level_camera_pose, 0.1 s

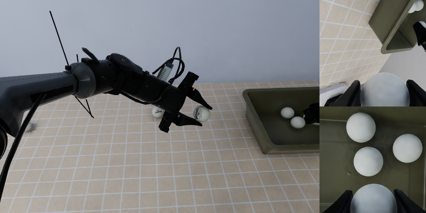R 452 445 380, 5 93 35, 99 -9 9, 38. L 93 349 316, 83 56 0, 48 -71 51, 39. Camera 537, -1 71 70, 100 2 0
R613611345505593535599491509038 L523587329583556500548429551039

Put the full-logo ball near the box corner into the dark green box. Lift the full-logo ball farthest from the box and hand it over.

R617620346508593536599490504034 L532580329589546501537427557034
